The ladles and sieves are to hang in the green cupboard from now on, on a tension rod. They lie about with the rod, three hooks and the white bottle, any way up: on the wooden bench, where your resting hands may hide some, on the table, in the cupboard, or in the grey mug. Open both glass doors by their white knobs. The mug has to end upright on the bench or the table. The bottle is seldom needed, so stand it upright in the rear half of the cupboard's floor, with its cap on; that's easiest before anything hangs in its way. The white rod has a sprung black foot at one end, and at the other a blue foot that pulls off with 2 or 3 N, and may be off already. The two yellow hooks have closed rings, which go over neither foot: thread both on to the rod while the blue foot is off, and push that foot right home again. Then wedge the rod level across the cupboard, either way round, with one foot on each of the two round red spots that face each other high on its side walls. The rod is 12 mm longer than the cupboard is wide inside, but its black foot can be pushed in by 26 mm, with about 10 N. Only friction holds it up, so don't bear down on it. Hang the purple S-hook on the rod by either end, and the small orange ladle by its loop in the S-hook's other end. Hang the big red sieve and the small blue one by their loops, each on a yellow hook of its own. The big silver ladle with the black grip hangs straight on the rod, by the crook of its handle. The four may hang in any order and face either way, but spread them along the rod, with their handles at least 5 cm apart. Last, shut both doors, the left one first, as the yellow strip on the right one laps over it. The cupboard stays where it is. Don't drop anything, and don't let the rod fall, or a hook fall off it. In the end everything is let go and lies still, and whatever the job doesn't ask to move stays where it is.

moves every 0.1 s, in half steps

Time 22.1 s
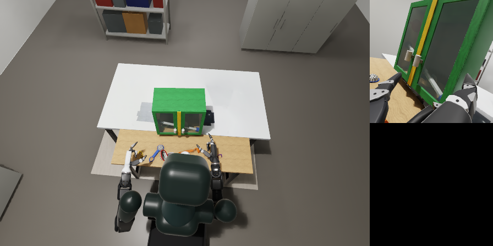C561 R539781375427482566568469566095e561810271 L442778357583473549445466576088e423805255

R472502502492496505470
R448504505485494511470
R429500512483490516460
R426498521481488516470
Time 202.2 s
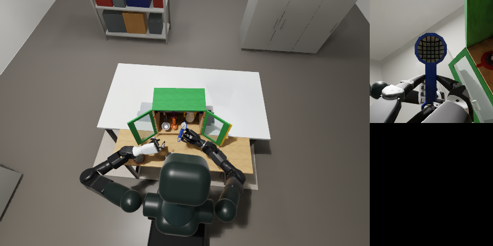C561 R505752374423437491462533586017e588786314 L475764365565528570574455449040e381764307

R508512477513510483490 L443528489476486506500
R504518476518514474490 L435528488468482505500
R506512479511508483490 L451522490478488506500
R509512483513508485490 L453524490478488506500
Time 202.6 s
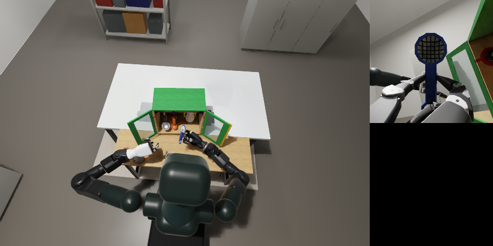C561 R506754370414450490473527593017e594785312 L464769363558543570579450465040e375756299

R504520482520512476490 L445526491470482505500e476466458
R506520479524514474490 L435532490466480507500
R510518479524514476490 L435534490466480505500
R513520483524514476490 L437536492466478507500
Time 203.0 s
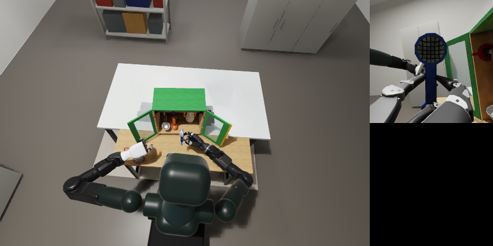C561 R506758367405469492487513598017e599783310 L453774362548559565583446488040e371749292

R513522485524512476490 L439536491466478507500
R513520489524512476490 L441536491466478507496
R513520491526512476490 L441538495466478507500
R513520491526512476490 L445538495466478507500
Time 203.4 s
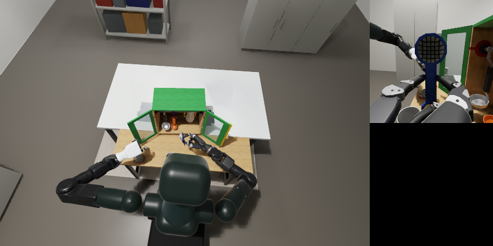C561 R508761366401488497498494600017e603780308 L442781361537574555584448514036e368741288

R513520493524512478490 L446540497468478507500
R516518497524512478490 L448540499468478507500
R516522499524512476490 L448542499466476507500
R516520501526512474490 L452540500468476507500
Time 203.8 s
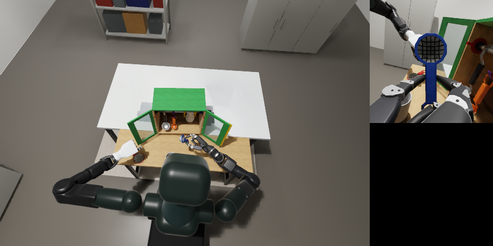C561 R510764366400505506505474596017e606778307 L432788361527587542581456538036e368736287

R516518501526512474490 L454540500470476507500
R516518503524512476490 L456542502470476505500
R516516503524510476490 L460542504470476505500
R516514505524510474490 L464540507470476505500
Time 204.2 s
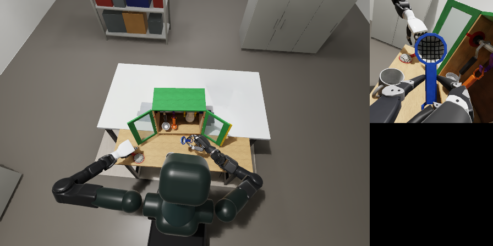C561 R514768367404521517507455589017e609776306 L423798361518595525574471561036e368736288

R517512507526510474490 L471536511472478502500
R517512507526508474490 L477536512472478502500
R517512507524508474490 L481538514470476503500
R519512508524510472490 L489534515472478500500
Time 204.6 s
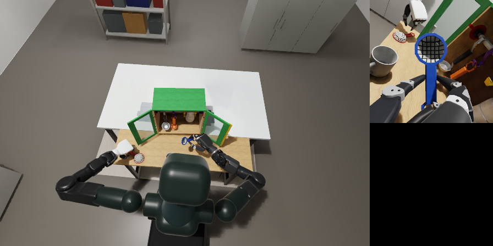C561 R517770370411535530502438578017e612772307 L418807361513599505562488577036e369740291

R517510509524508472490 L495530516474480498500
R517508511524506472490 L501524516478484498500
R517508511526506472490 L505520516482488498500
R517508511523506470490 L505508514490494499500
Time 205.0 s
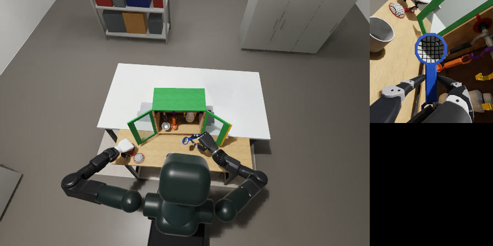C561 R521772373422545543493425565017e614768308 L417812363514599491554500584036e370745296

R515508511521506470490 L503500510
R515506513523506470490 L502496504
R513508511521506468490e500500500
R513510511519504468490e498506498
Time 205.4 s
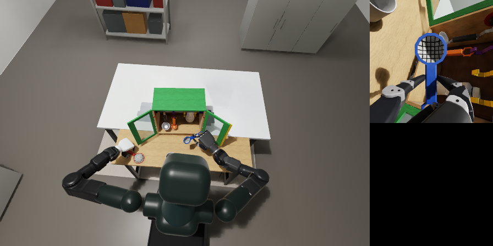C561 R524773376436553556477418552017e614766310 L418812364514599491553500585036e371745297

R511508511520504472490
R509514509517504468490
R507512511517502468490
R503510512517500468490
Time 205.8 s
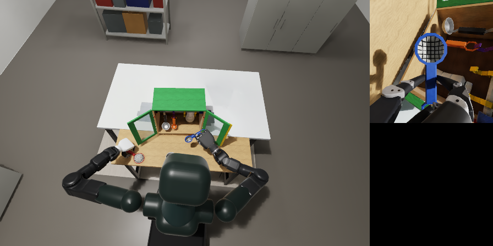C561 R527774379450556566460418540017e614766310 L418812364514599491553500585036e371745297

R505506516519502466490e491504509
R503506516517502466490e489508507
R499510514515500469490
R497514514515498467490
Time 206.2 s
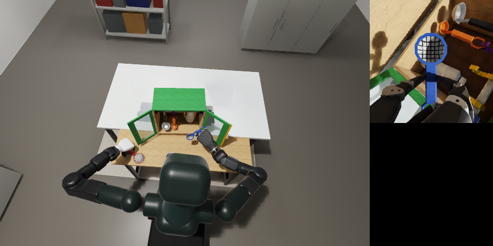C561 R528774383466556576442424530017e612765313 L418812364514599491553501585036e371745297

R497508516517498464490e485504515
R496506518517498464490e479512514
R492508519515500469490
R490514519513500467490
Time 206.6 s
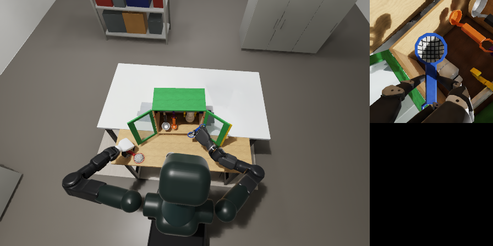C561 R529774388480551583425437521017e609766316 L418812364514599491553501585036e371745297

R488508521515498465490
R486504523515498463490e472504525 Le498490504
R486502525517500462490e470506525 Le498490504
R482508526515500467490 L498498504
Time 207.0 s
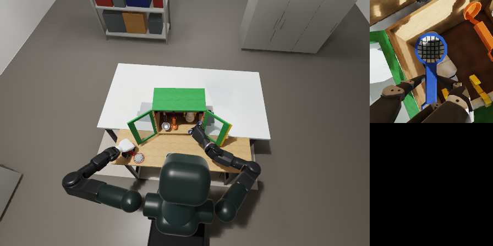C561 R527774393494543590411457515017e604765321 L418813363514598489554502584036e371745297

R484508526513500469490 L498496504
R487506515508500479490
R491504513509500483490
R493508515508500481490
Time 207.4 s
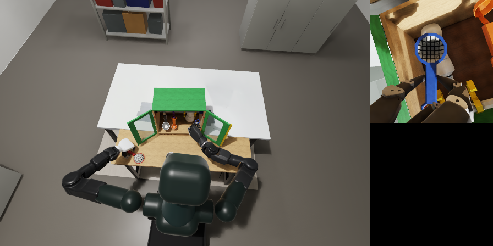C561 R526774397501536593406469513017e601763325 L418812364514599490554501584036e371744297

R495510514506500481490
R495506510507500483490
R497506510507502483490
R497508512507502483490
